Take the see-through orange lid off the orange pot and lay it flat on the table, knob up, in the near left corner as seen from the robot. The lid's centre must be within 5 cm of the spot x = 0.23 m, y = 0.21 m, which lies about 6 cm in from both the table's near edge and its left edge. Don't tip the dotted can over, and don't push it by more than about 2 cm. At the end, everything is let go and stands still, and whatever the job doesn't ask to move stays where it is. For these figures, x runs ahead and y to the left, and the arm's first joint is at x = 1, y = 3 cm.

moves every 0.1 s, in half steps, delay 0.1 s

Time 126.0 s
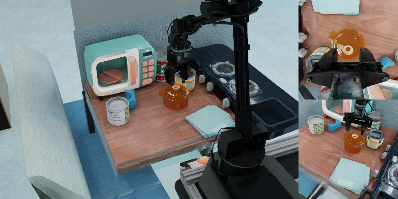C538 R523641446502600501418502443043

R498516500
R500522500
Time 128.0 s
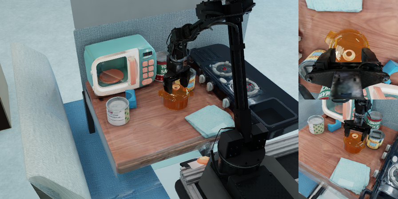C538 R523649447501600502418502443051

R500500500500500500460
R500500500500500500463
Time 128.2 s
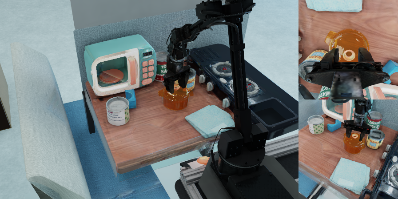C538 R523649447501600502418502443038

R500500500500500500479
R500500498500500500479
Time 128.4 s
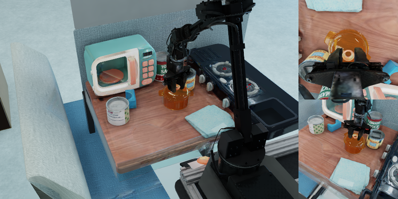C538 R523649447501600502418502443023

R500500500500500500479
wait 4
R498488502
R497476505
R498460509
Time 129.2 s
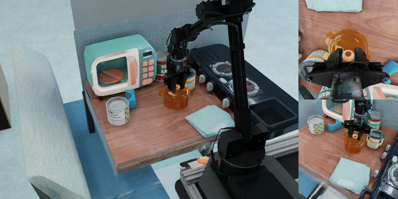C538 R523649447501600502418502443023

R499450506
R496442509
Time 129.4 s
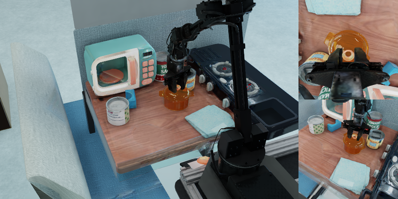C538 R523647446502600499418501443023

R496442511507500503490
R496462511
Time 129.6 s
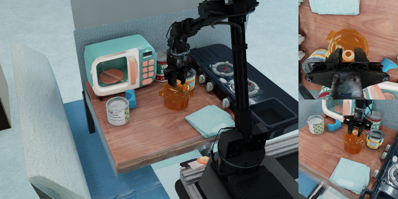C538 R523643446502600499418501443023

R498480509
R497488505
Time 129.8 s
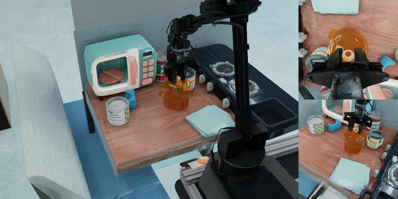C538 R523641446502600500418501443023

R497488505
R499490506
R499490506
R499492504
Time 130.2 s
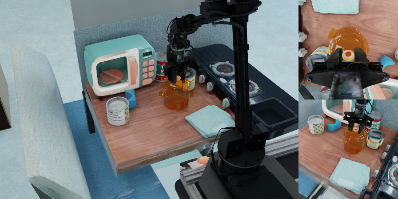C538 R523640446502600500418501443023

R498494502
R498496502
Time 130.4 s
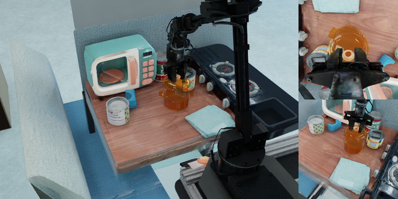C538 R523639447501600501418502443023

hold
hold
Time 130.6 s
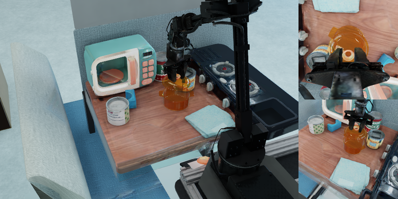C538 R522639447501600501418502443022

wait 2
R487500482
R475500464
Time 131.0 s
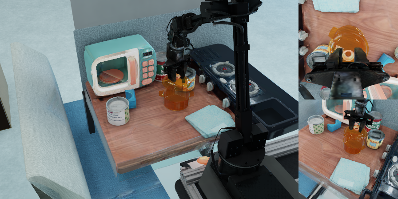C538 R522639447501600501417502444022

R453498435
R436504408
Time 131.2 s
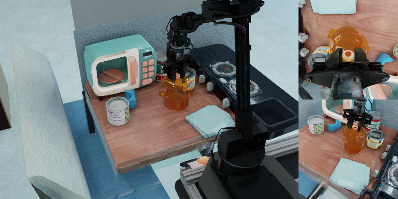C538 R521638444501600501416502446022

R422504395500492498490
R421504391500492500490
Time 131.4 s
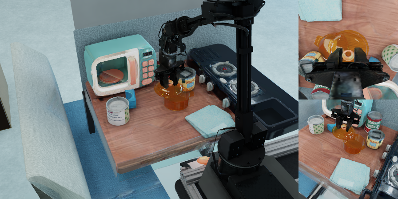C538 R515638435501600500415501447022

R425512390500492500490
R425518390500492500490
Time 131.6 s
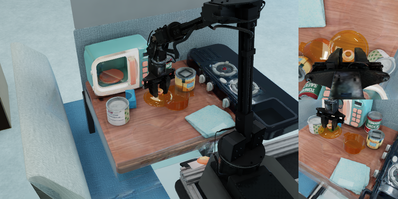C538 R509638427501600500415501447022

R429536393500492498490
R434552398500492498490
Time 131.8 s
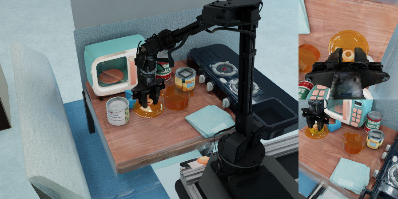C538 R500640415500600501415500448022

R458568424499492496490
R478582449497492494490
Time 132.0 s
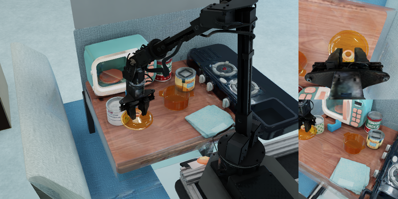C538 R493644407498600502415500447022

R497574474497496494490
R506560487497498494490
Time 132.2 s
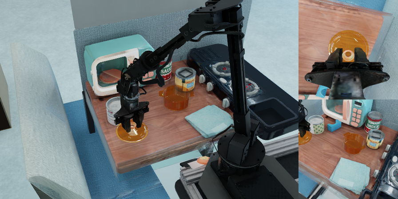C538 R490651404498600502416500445022

R507540493
R509528492
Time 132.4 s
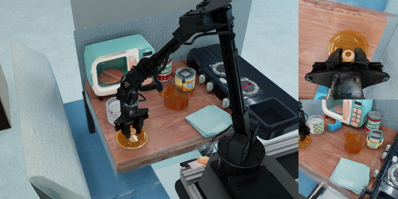C538 R490654403499600502416500445022

R507516493
R507510493
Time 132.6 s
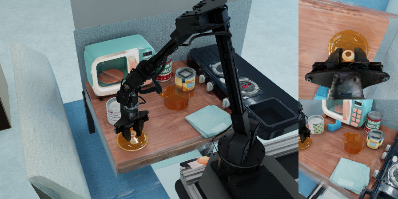C538 R490657403499600502416500445022

R507510493
R507510493
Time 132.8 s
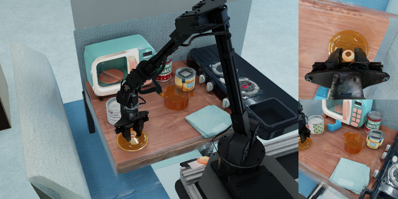C538 R490657403499600502416500445022

R507510493
R507508493
R505506495
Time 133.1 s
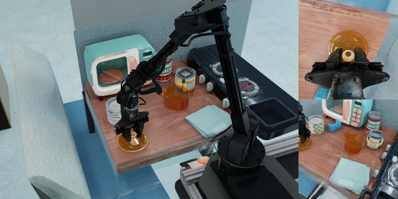C538 R491657403500600501416501445022

R502504498
R504502497
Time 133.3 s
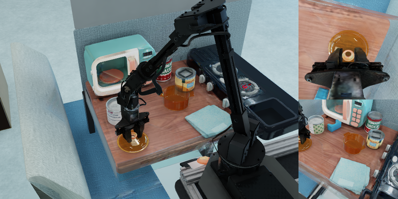C538 R491658403500600501416501445022

hold
R502502498500498500530
R502500500500500500530
R500484500500500500525
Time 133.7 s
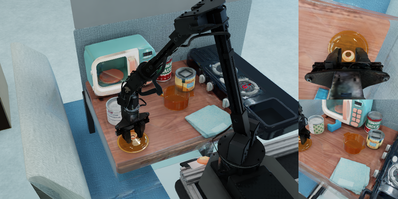C538 R491658402500600501417501445036

R495466505500500500506
R495444505
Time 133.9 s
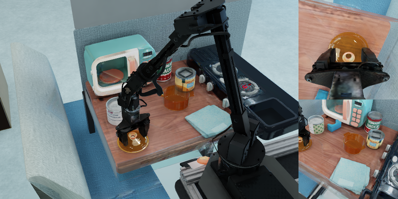C538 R492658402501600500417501445051

R493428505
R491428508503500506500
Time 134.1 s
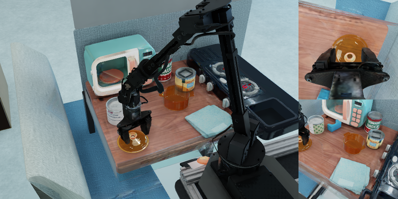C538 R493655401504600499417502445051

R489438508505500507500
R491462508503500506500
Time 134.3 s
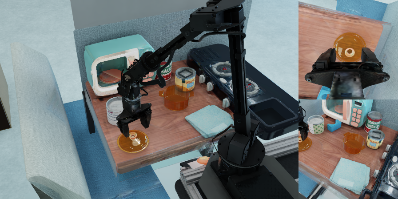C538 R493648401503600499417502445051

R491480508
R493488505
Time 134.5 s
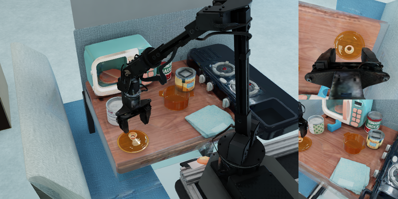C538 R492645401502600500417502445051

R493490505
R493490505
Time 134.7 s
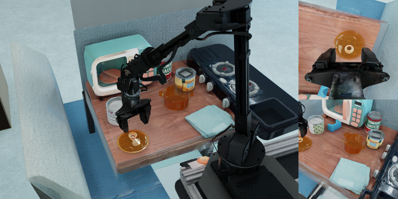C538 R492645402502600500417502445051

R495490505
R497494505
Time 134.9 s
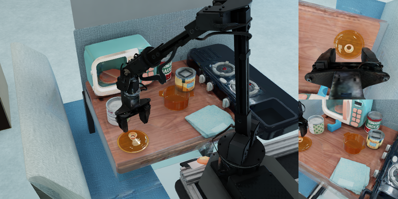C538 R492645402502600500417502445051

R498496502
R498496502
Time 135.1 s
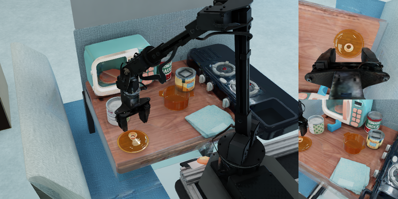C538 R492644402501600500417501445051

hold
hold
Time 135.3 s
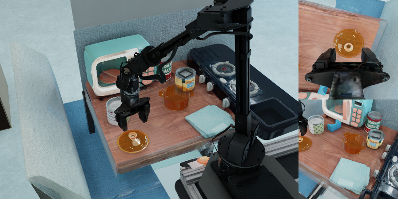C538 R492644402501600501417501445051

hold
hold
